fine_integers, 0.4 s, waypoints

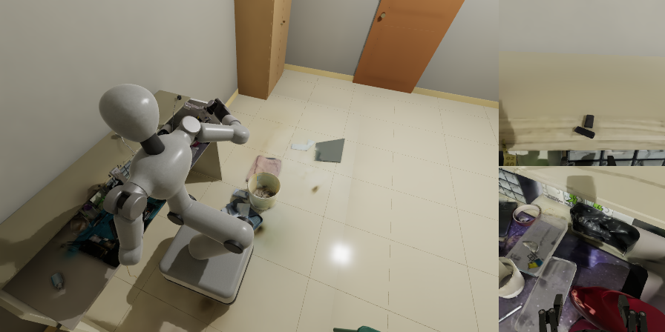R 257 -537 159, 71 38 -59, 48 -88 1, 69. L 444 7 103, 97 -7 -24, -6 -100 7, 51. Camera -610 515 1236, 24 -61 -75, -93 -36 0
25659,-53707,15947,-25370,-6511,-12994,6940,44440,685,10298,24058,-40,18761,5141

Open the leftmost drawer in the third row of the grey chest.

25659,-53707,15947,-25370,-6511,-12994,6940,46108,742,10320,24056,-43,18758,4139
